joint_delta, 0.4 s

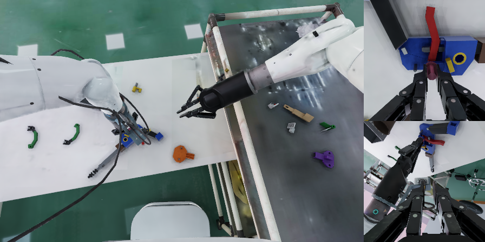R joints 101 -60 -102 33 -31 -77 114, 356 -32 239, -14 75 -65, -70 -54 -47, 12. L joints -93 73 104 -66 112 60 -12, 353 186 43, 3 4 -100, -70 71 1, 12. Camera 138 0 809, 32 -6 -95, -2 -100 5

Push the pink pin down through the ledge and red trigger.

R500500500500500500500499 L500497500495502499498513
